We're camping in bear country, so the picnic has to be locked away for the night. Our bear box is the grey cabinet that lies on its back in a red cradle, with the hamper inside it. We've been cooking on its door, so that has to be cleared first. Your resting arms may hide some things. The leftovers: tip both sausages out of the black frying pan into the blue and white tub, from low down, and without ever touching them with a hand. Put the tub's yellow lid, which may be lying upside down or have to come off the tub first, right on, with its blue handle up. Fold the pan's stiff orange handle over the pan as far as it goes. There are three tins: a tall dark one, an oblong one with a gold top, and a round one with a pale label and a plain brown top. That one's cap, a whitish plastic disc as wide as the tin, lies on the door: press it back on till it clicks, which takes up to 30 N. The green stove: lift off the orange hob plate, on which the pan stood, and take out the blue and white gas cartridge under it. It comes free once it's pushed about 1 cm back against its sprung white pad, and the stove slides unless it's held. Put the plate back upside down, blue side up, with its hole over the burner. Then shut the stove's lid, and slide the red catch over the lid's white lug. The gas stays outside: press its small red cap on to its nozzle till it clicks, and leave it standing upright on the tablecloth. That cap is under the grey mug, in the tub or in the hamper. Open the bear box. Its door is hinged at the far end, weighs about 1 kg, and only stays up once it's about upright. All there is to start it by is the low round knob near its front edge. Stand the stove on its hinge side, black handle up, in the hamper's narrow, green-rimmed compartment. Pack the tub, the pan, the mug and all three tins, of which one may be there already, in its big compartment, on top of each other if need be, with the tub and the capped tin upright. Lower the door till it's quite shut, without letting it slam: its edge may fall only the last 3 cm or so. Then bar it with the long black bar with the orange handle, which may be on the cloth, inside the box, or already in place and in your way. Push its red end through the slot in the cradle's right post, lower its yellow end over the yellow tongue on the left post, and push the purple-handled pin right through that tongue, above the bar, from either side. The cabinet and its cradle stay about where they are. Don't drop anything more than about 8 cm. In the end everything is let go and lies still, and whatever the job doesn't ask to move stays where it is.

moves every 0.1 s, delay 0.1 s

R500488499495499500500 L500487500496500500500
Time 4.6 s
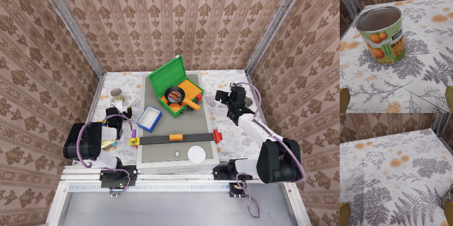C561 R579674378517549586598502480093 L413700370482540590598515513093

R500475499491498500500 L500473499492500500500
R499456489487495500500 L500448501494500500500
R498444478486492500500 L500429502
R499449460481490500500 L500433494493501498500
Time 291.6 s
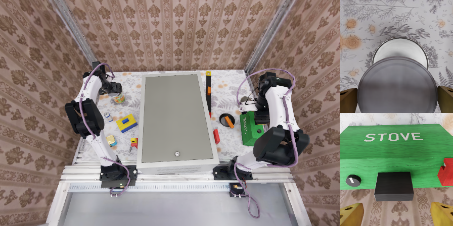C561 R608672338530595497513499599066 L402686393495592539599500514076

L503508510
L504509506
L504508506
L504509503
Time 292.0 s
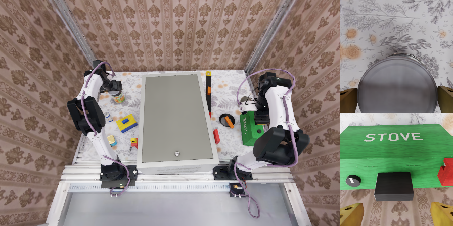C561 R608672338530595497513499599066 L402687397495592540599500514076

L504511502
L504510502
L505511502
L505512501
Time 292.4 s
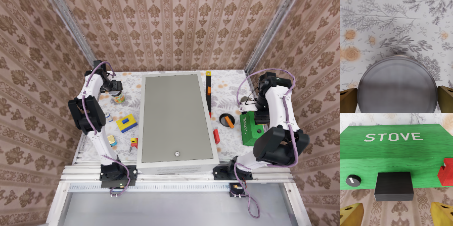C561 R608672338530595497513499599066 L401689398495592539599500514076

L505510500
L505511499497501500490
L505511497497501500490
L505511497497501500490
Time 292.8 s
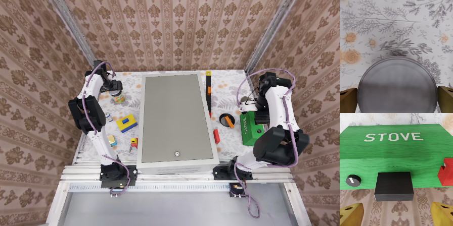C561 R608672338530595497513499599066 L401689399495591540599500514076

L506509497497501500490
L506508497497502500490
L504508496497501500490
L503507496
L503506496
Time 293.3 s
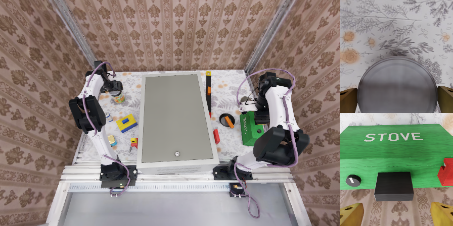C561 R608672338530595497513499599066 L401690399495592540599500514076

L503505496
L502505497
L501503497
L500502498
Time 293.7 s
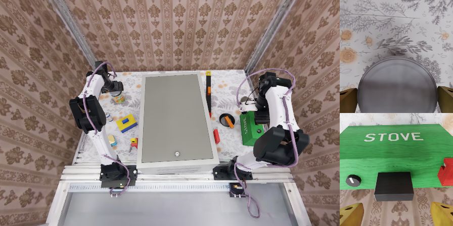C561 R608672338530595497513499599066 L402691399495592539599499514076

L499501498
L499501498
L500501498
L499501498
L499501498
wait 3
L500501499
L500502499
L500504499
L500506499
L500506501
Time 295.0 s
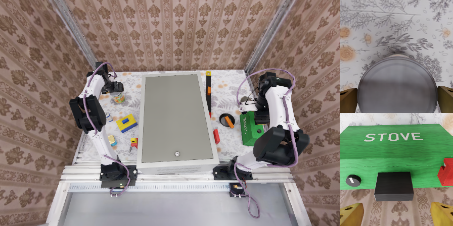C561 R608672338530595497513499599066 L402693398495593537599499514076

L500505502
L499506502
L498504503
L498504503
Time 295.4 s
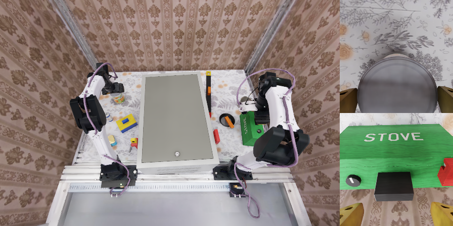C561 R608672338530595497513499599066 L403694397496593537599499514076

L499504503
L499504503
L499504503
L499504502
L499504501
L499504501
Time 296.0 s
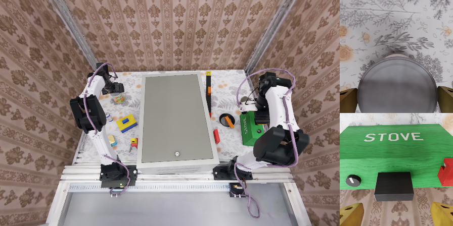C561 R608672338530595497513499599066 L403694398496593537599499514076

L499504501
L499504501
L499504501
L499504501
L499504501
L499504501
L499504501501500500517
L499504501501500500517
L499503502501500500512
L498494507503500500500
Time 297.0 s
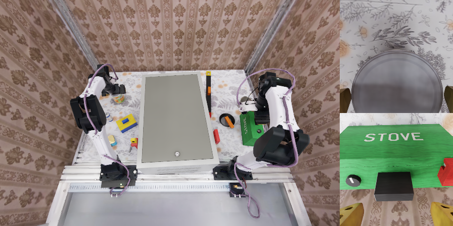C561 R608672338530595497513499599066 L403697396496594535599499514091

L498492509504500501500
L499492508504500501500
R487495500503500503500 L499488507502500500500
R474491501505501506500 L499484505
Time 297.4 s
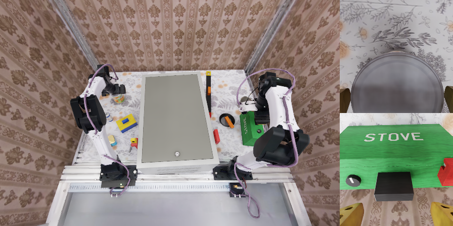C561 R608672338530595497513499599066 L403696397496593536599499514091

R461486501507501507495 L499482502
R453480499509502509495 L501484495
R451476495511502509500 L502487491496500499500
R465480492508504508500 L502491490496500499500
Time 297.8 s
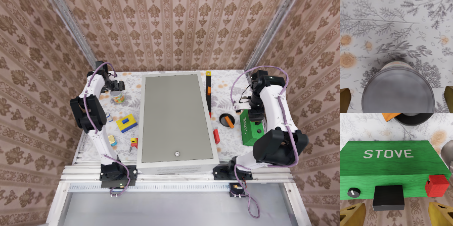C561 R599669341527596503509494599062 L402691401495591541599500514091

R465481490507504508500 L502492490497501500500
R462482492507504509500 L502492490498501500500
R453480493508502509500 L502489490500502500500
R465482492507503508500 L502489490
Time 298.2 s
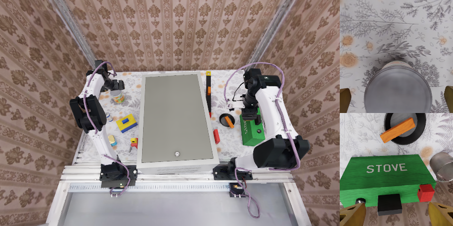C561 R588665341522597511508487599062 L402690401495591541599500514091

R467481491507504509494 L504488487502504501500
R464481491507504509494 L505486484505506502500
R456479492508502510500 L506481483508508503500
R466482491507502509500 L505473491510507503500
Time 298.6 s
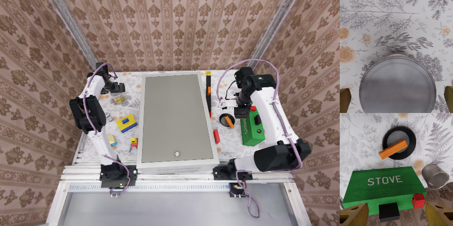C561 R577661342517597517508481598056 L403693397495592538599501511091

R468482489506503510500 L506467494513509503500
R465482488506503511500 L508469492515511504500
R456479488507502512500 L510472485515513504500
R468483488505502510500 L509473490513510503500
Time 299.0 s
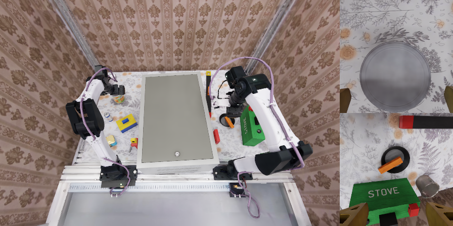C561 R565657341511597524507475597056 L404691393495589544600504504091

R469484485504503511493 L508470494514511503495
R467484481503502513493 L509471493515512503495
R459482479503501515500 L511473486515513503500
R457482474502500517500 L511472484516514504500
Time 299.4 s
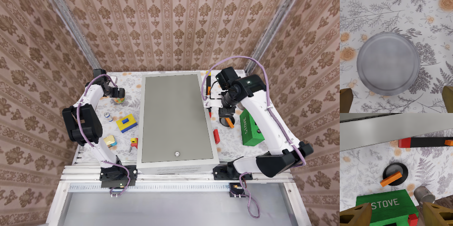C561 R555654339504596527506472596050 L406689389497586552600507495087

R458484471501501517500 L510469486518514504500
R459486468500500518500 L510469487519515504500
R461488465498500518492 L509470487518515504495
R464490463496500519492 L509470487518515504495
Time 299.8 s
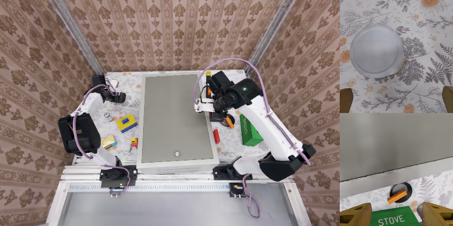C561 R541651331491595528505472596048 L409686383501580560598512483086

R465494462494500519500 L509470486518515504500
R475497472494501515500 L507474491515511503500
R475499471494501515500 L508474491515511503500
R473499469494500516500 L509475489516512504500
